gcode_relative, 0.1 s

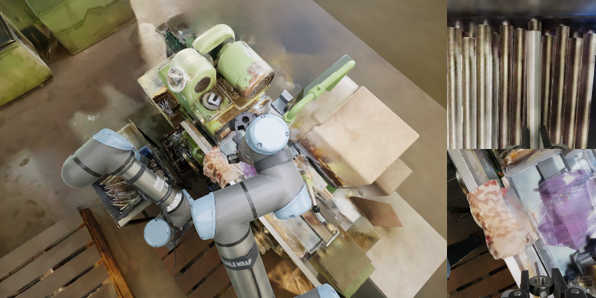R 438 184 679, 5 7 -100, 81 -58 0, 22. L 161 659 36, 0 -1 -100, 18 98 0, 11. Camera 276 148 1338, 20 17 -97, 62 -78 0

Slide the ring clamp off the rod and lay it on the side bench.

T1 G91 G1 X0.0 Y0.0 Z0.0 A0.0 B0.0 C0.0 S0.2
T2 G91 G1 X0.0 Y-0.1 Z-0.5 A0.0 B0.0 C0.0 S0.3
